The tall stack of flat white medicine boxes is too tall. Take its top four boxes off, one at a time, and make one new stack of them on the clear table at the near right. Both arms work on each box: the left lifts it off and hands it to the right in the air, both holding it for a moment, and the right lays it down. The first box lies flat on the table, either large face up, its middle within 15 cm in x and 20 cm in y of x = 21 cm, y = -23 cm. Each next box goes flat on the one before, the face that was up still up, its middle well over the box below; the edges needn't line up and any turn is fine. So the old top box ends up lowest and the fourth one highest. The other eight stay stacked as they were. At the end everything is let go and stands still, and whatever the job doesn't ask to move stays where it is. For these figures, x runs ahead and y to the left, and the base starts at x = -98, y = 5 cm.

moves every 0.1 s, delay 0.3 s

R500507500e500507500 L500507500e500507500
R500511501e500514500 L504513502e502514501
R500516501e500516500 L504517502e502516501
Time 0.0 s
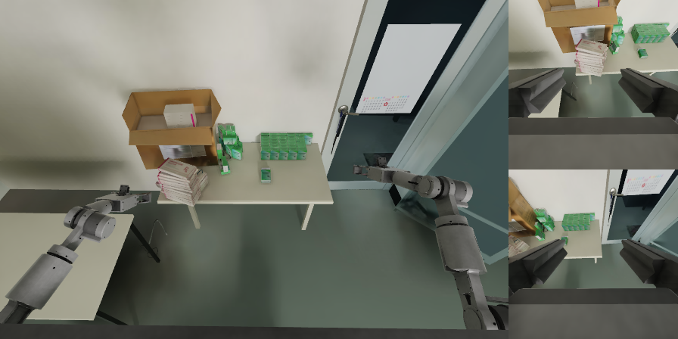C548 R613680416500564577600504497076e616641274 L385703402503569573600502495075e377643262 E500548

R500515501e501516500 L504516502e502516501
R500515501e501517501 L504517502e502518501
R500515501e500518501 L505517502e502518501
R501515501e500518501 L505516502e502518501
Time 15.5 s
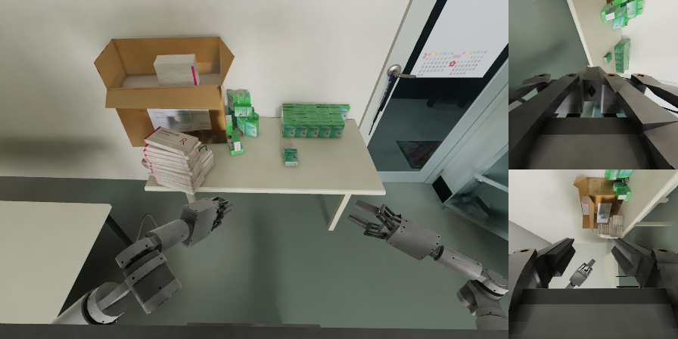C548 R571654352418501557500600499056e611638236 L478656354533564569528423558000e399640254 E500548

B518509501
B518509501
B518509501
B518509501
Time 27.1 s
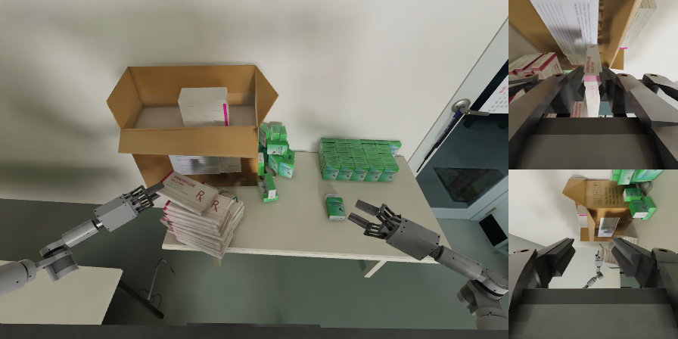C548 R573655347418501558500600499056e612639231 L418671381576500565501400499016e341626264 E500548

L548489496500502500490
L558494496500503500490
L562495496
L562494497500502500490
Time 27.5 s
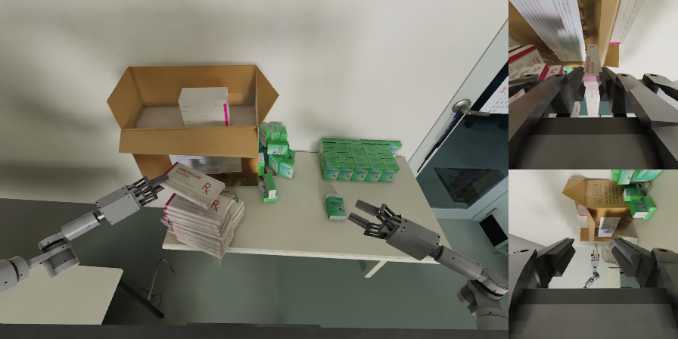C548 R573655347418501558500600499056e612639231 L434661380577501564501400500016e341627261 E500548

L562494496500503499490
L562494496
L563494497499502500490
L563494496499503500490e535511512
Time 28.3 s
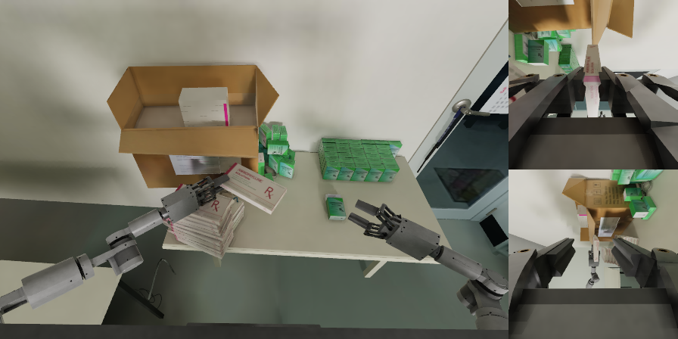C548 R573655347418501558500600499056e612639231 L484658376581501559501400500015e368637267 E500548

L561493497500503499490
L559493497499503499490
L549495497
L541496498
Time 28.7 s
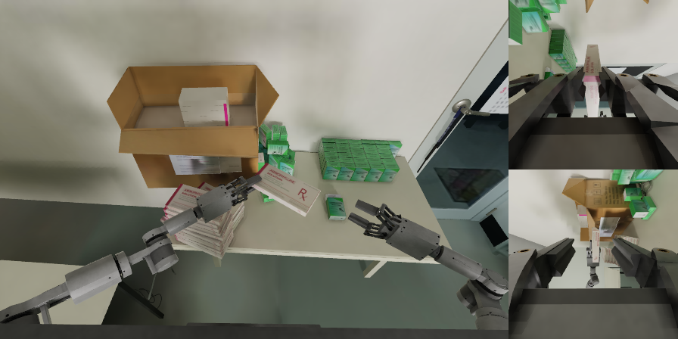C548 R573655347418501558500600499056e612639231 L511656375583501556501400500015e387639270 E500548

L522498499
L506498499
hold
hold
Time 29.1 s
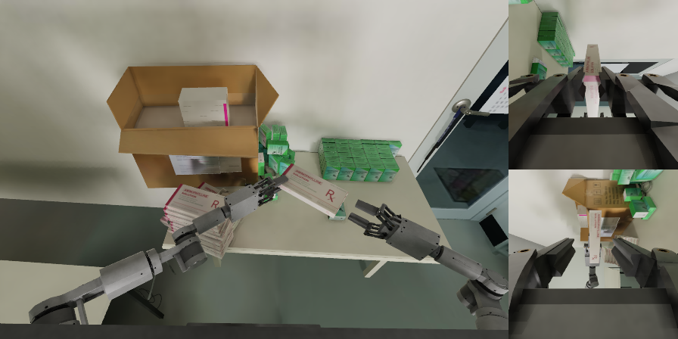C548 R574655347418501558500600499056e612639231 L528654373584500554500400500015e400639273 E500548

hold
R484499512500500501486
R469498524501500501486
R472498520501499500480
R482499513500499500491
R491500507500500500471
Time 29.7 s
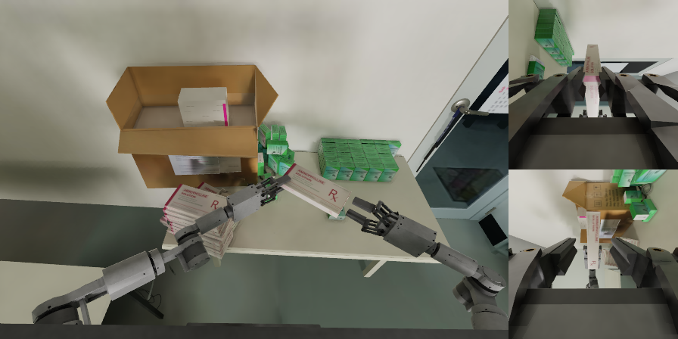C548 R568654352419500558500600500039e610639233 L528655373584501555500400500015e401639273 E500548

R498500502500500500477
R500500500500500500488
R500500500500500500493
R500500500500500500493
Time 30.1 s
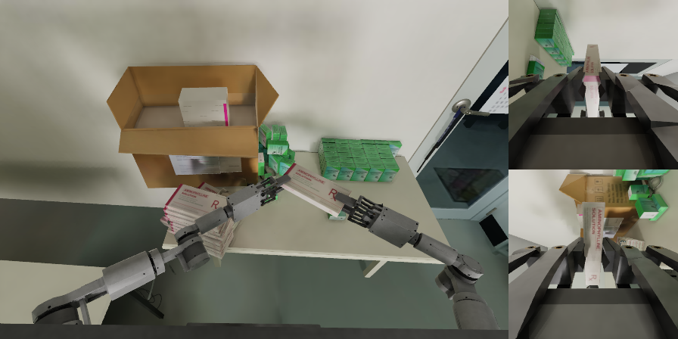C548 R563654356418500557500600500015e607640237 L527654374584500555500400501015e401639273 E500548

R500500500500500500493
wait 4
L500500500500500500524
L500500500501500500524
L500500500500500500519
hold
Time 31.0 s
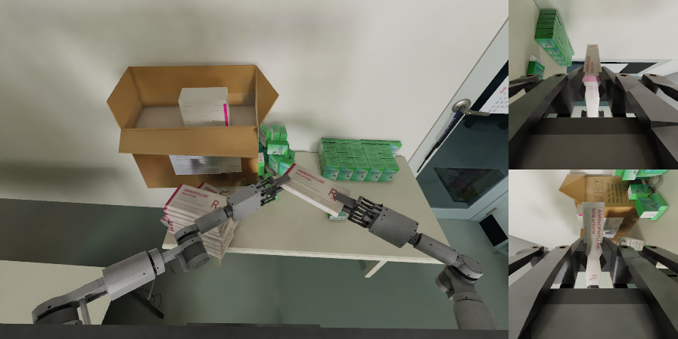C548 R563654356418500557500600500015e607640237 L528654374584500555500400501018e401639273 E500548

hold
hold
hold
hold
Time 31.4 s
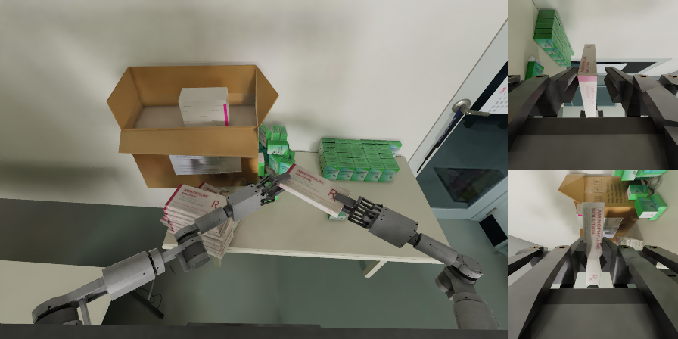C548 R563655356418500558500600499015e608640236 L528654374584500555500400500037e401639272 E500548

hold
R517502491
R535504482
R545516492498507498490 L487504495496496506496
R548526504495513496490 L475509490491493512500
R551533512493516496490 L470513488488492514491
R553537517493517496490 L470512488489492514494
R554538518494517496490 L471510488489492513492
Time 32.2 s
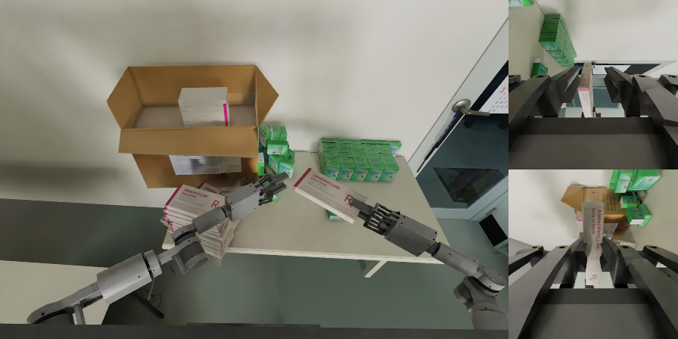C548 R583662353426506567503600495015e612639233 L521655371579514559511401509032e398640266 E500548

R553537518494517495490 L470509488489491513500
R553537518493517495490e502500500 L470510488489491512492
R553537518494517496490e503501504 L470510487490490511495e503500496
R550536516494517496490 L469509487491487508491e505500488
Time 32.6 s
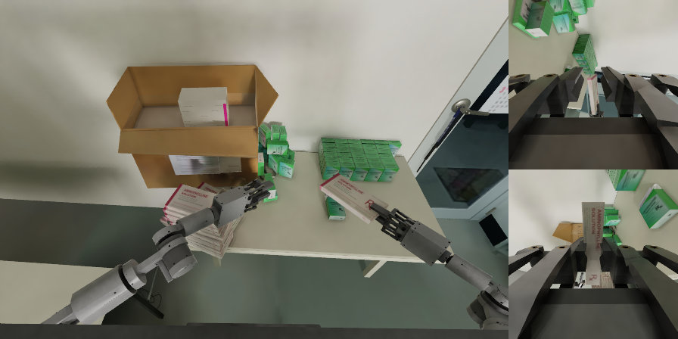C548 R604677360444517581507599485015e612639231 L509659367567537564527407525023e397641258 E500548

R547535515493517496490 L467509487493484506494
R539532512495513496490 L467511485493483504492
R533530510497509497490 L467511485493483504500e509498481
R525527507498504499490 L467510486493483504490e503499494
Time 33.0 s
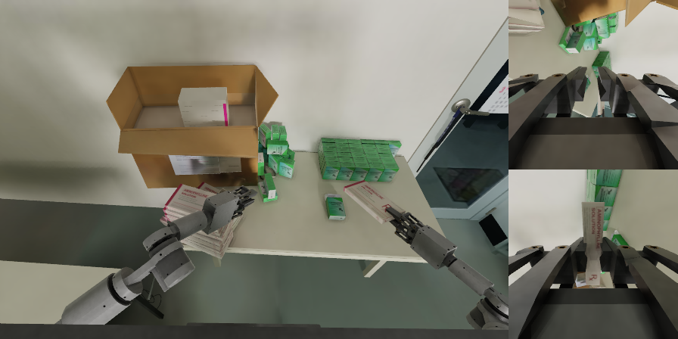C548 R628694367470529591508596472015e612639235 L494663361546555570530416546011e402640251 E500548

R519524504 L466509487494484505495
R515523502 L480506492496491503500
R512522501 L496501498e488503517
R507512501 Le486504518
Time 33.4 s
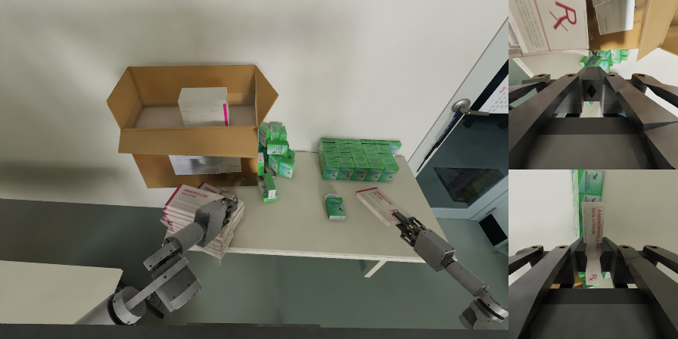C548 R637705369476532592508595469015e613640240 L480667356526563573522422559000e405640245 E500548

R502502500
hold
hold
hold
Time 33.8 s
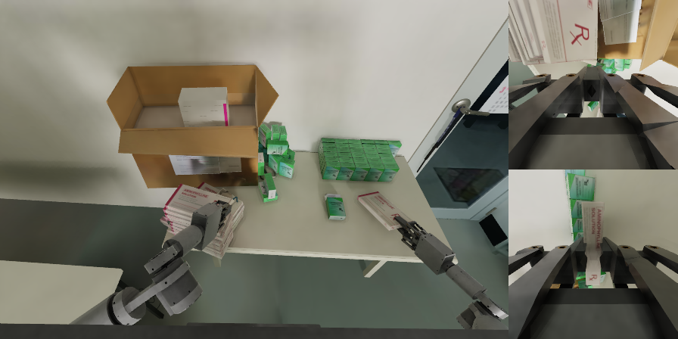C548 R641710369476532592508595469015e618640245 L479668356524564573521423561000e404640247 E500548

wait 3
R500506500 L504510505
R500511500 L508520511
R500511501 L509522513500501500500e487502526
R500511501 L509522512e484502532
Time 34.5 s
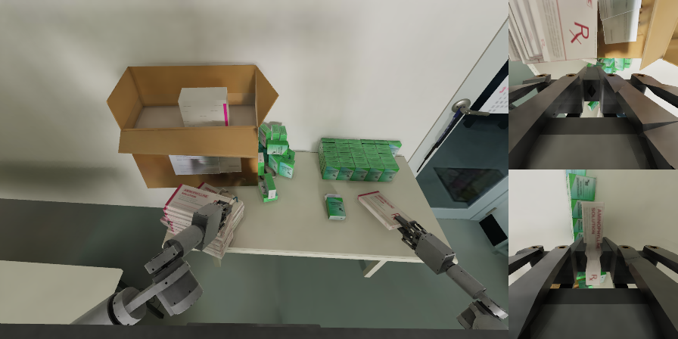C548 R640712369476532592508595469015e618640247 L481671357524564573521423561000e402640251 E500548

R500508501499500501516 L498511510
R501505501497500500516 L488499507
R500508501492500498518 L483497507e476500517
R500512501489500497509 L478499508e470500521
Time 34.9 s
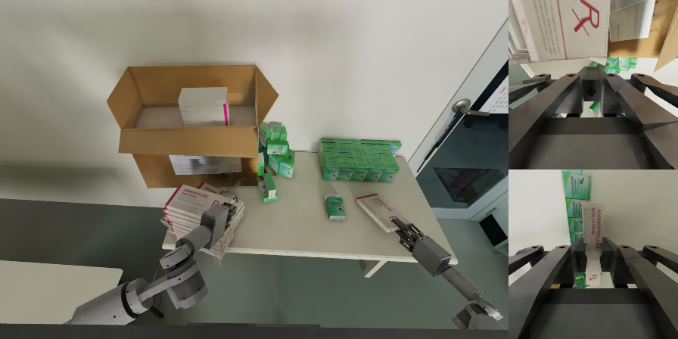C548 R641716370476532592507595468022e619640248 L482677361525564572521423561000e397641259 E500548

R500514500489500496510 L476499509
R500514500490500496507 L476499509
R500513500490500496510 L476499508
R499513500489499496507 L476499508e475498507
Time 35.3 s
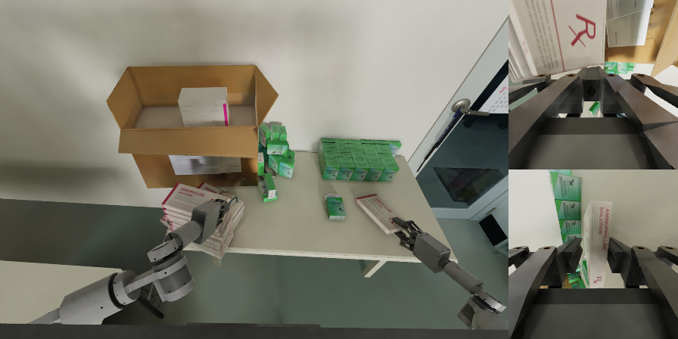C548 R641719370478545587509589456036e620640246 L474676364525564573521423560000e389641263 E500548

R502508494494499497505 L480490493500501500500e478498499
R504502488 L483482479
R504501486 L470490483506506498514
R504501486 L454499492511512495507
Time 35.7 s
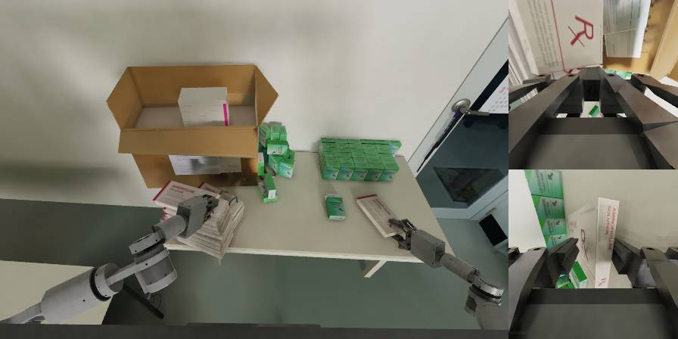C548 R641724369479557579514582445045e621640243 L464672364526564573521423560000e374639261 E500548

R504498485 L444505494511514494507
R504494484 L443505495511514495500e424462456
R505486481 L445507496511514495500e451468452
R506479478 L449509498511513494500
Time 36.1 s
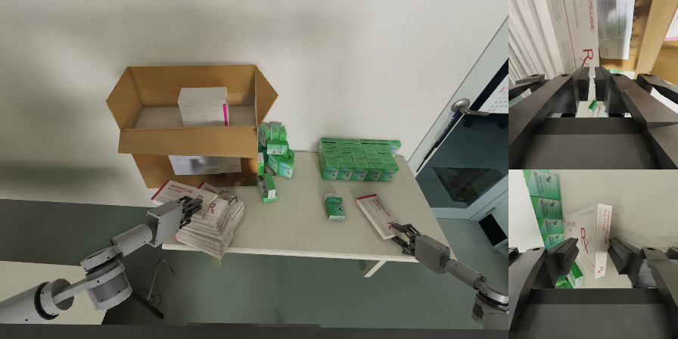C548 R643724364479557579515582445045e621639239 L448670361541552575523414546007e354633251 E500548

R504488487 L455510500511509493516
R501499496 L458511503512505491516
L465513505512503489525
L469513508512502488516
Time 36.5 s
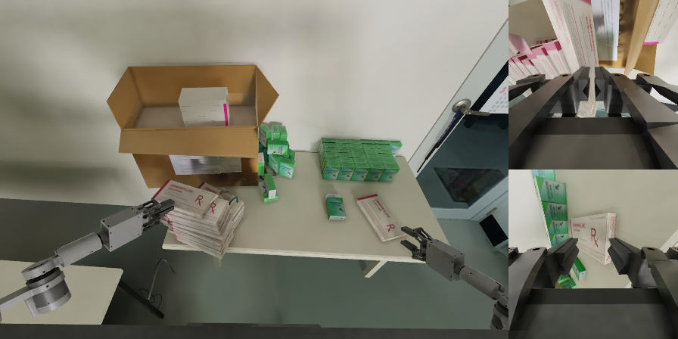C548 R646716357480557580514582445045e622638231 L424673362560531574521405523016e341625234 E500548

L471512511513502488523
L471512512513501488515
L485506507507500493510
L498498504
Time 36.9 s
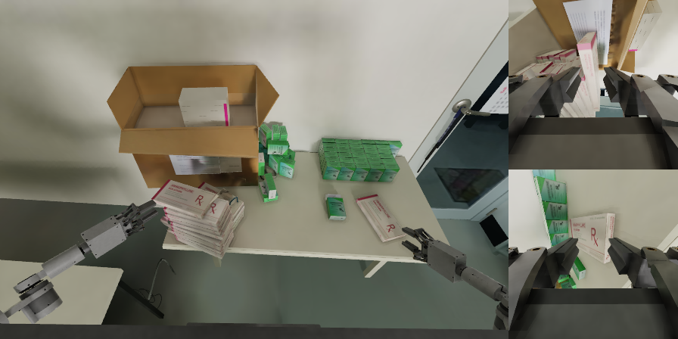C548 R644715360481557580514582445045e618636234 L408679370567507574505400504044e347629241 E500548

hold
hold
hold
R496489499 L511501514500503499493
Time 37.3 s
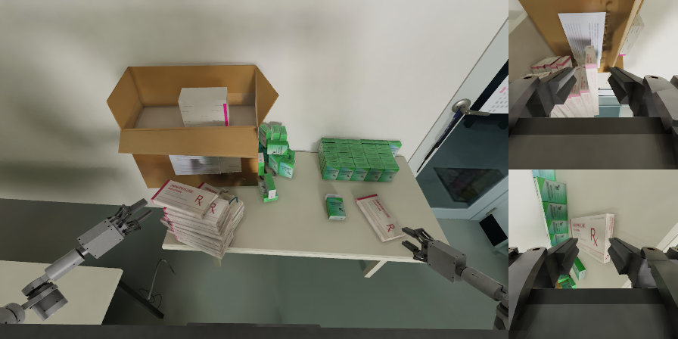C548 R646717357480557580514582445045e621637229 L407681366566501575501400500048e354634243 E500548

R491478497 L522501529500505499493
R482467495501498500500 L521498527501503500485
R475459493501497501500 L515497518501501500490
R468459493505492504500 L507499508500500500469
R462461493510487506500 L502498502500500500476
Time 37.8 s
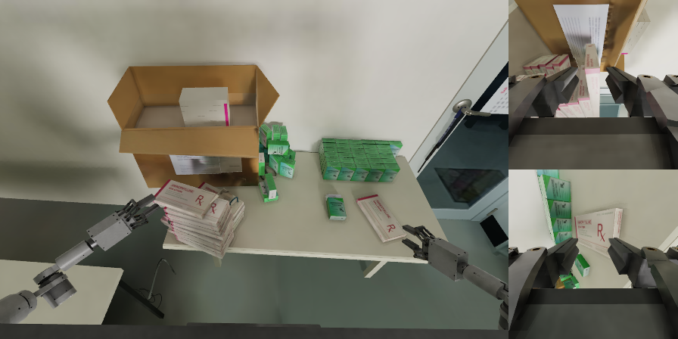C548 R639706359480556580513583446045e617635229 L412679380570499571500400499037e352634255 E500548

R458463494511487508500 L500495500500500500487
R457465495510486508500 L500492500500500500494
R456465495510486507506 L502478500500500500495
R456464495511486507506 L503465500500500500495
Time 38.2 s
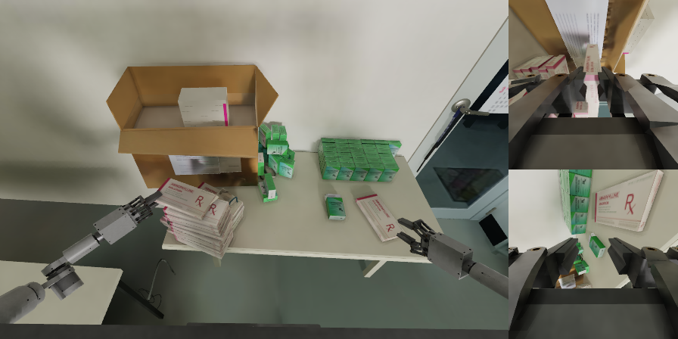C548 R622688353459542581514591460045e620635220 L416679376569500572501400499013e355635250 E500548

R455465495510486508506 L517470498500502500490
R456465495510486508500 L532480498
R456464495511486507500 L548486498500503500490
R456464496511486508500 L559491498499504500490
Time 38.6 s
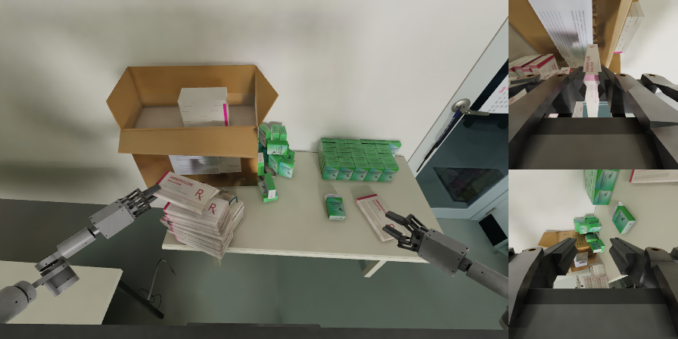C548 R602673351438524575511597478050e620635222 L421667376570500571501400499014e354635247 E500548

R457467496510486508505 L562492499499504499490
R459469496510486507505 L562492499500504499490
R465480498507492504500 L562492499500504500490
R470490500502498502500 L561491500500504500490
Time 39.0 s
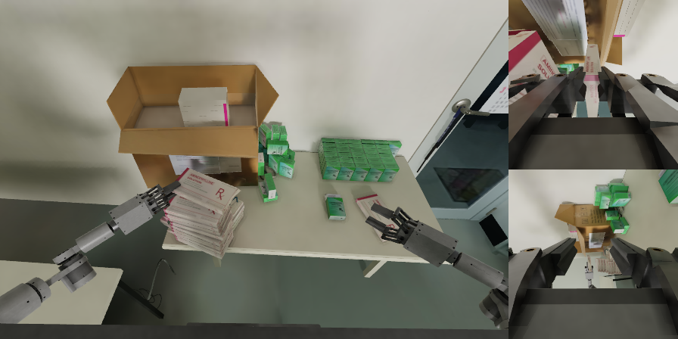C548 R586660349423507564503600493052e619637227 L442664375573501568501400500014e359636247 E500548

R483496500 L561491500500504499490
R496499500 L562491499500504499490
L562492499500503500490
L562491500501503500490
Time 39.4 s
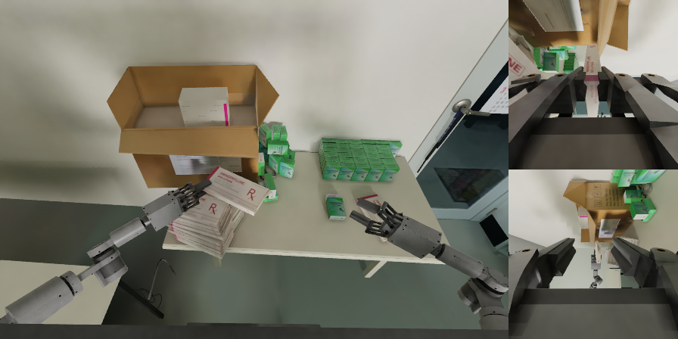C548 R571653352419500558499600499054e613637234 L467659380578501563501400500013e368638259 E500548

L563491499500504499490e529501523
L563490499500504499490e529499524
L560491499500504499490
L559491499500504500490
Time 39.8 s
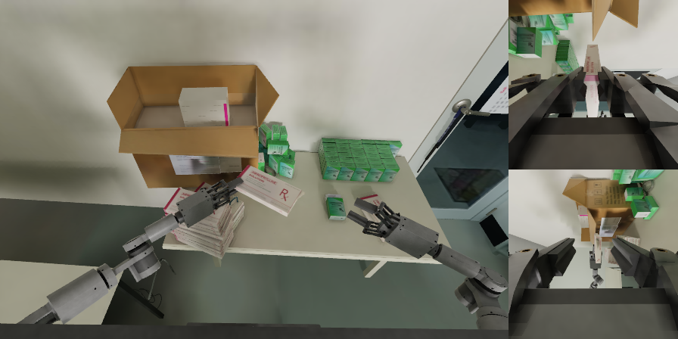C548 R571653352419500558499600499054e612637234 L494657379581501558501400499013e382640266 E500548

L547493500
L535494500500502499490
L524497499
L517497499
